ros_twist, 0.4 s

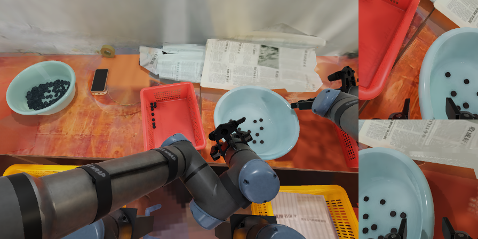R 473 -435 133, 36 48 -80, 44 -84 -31, 48. L 318 -145 135, 60 3 -80, 44 -84 31, 48. Camera 73 -13 761, 45 5 -89, 5 -100 -3

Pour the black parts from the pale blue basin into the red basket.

right_twist: {linear: {x: 0.028, y: 0.036, z: -0.063}, angular: {x: 0.00, y: -0.01, z: 0.00}}
right_gripper: {position: 0.008}
left_twist: {linear: {x: 0.049, y: -0.001, z: -0.064}, angular: {x: 0.01, y: 0.00, z: 0.00}}
left_gripper: {position: 0.008}
